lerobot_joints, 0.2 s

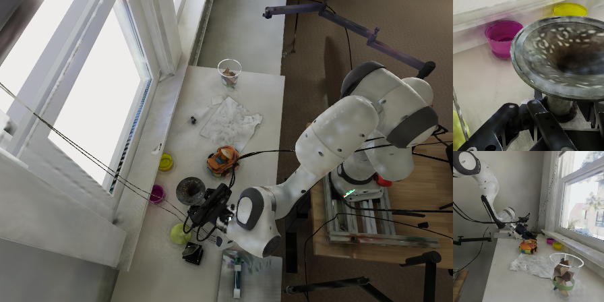R joints 19 12 13 -126 -87 125 -48, 602 182 24, 71 -50 -50, -58 -82 -1, 43. Camera 464 476 974, 3 -45 -89, -100 -6 -1
{"j1.pos": 18.9, "j2.pos": 12.0, "j3.pos": 13.5, "j4.pos": -126.0, "j5.pos": -86.9, "j6.pos": 124.7, "j7.pos": -48.0, "grip.pos": 49}

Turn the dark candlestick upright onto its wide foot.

{"j1.pos": 19.0, "j2.pos": 11.7, "j3.pos": 13.5, "j4.pos": -126.4, "j5.pos": -86.8, "j6.pos": 124.6, "j7.pos": -48.0, "grip.pos": 49}
